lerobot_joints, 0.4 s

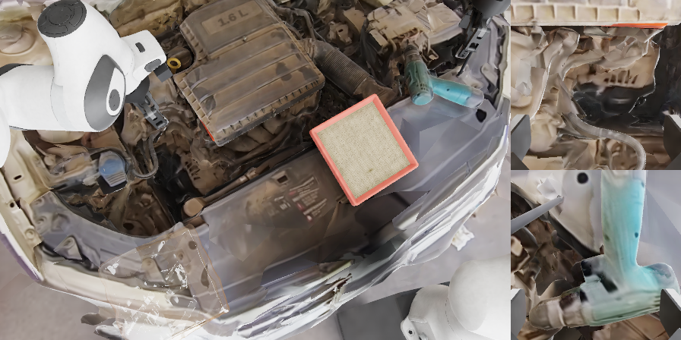R joints -19 14 0 -114 1 128 53, 564 -579 199, 0 1 -100, -88 47 0, 85. L joints -23 9 0 -128 -8 149 7, 541 140 181, 17 -16 -97, -92 -37 -10, 85. Camera 39 16 896, 39 -8 -92, -20 -98 0
{"right_j1.pos": -19.4, "right_j2.pos": 13.5, "right_j3.pos": 0.0, "right_j4.pos": -114.1, "right_j5.pos": 0.7, "right_j6.pos": 127.7, "right_j7.pos": 53.2, "right_grip.pos": 100, "left_j1.pos": -23.4, "left_j2.pos": 8.9, "left_j3.pos": -0.3, "left_j4.pos": -128.0, "left_j5.pos": -8.2, "left_j6.pos": 149.4, "left_j7.pos": 7.0, "left_grip.pos": 100}

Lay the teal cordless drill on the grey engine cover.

{"right_j1.pos": -19.6, "right_j2.pos": 15.8, "right_j3.pos": 1.1, "right_j4.pos": -118.5, "right_j5.pos": 0.4, "right_j6.pos": 134.1, "right_j7.pos": 44.8, "right_grip.pos": 100, "left_j1.pos": -23.4, "left_j2.pos": 8.9, "left_j3.pos": -0.3, "left_j4.pos": -128.0, "left_j5.pos": -8.2, "left_j6.pos": 149.4, "left_j7.pos": 7.0, "left_grip.pos": 100}
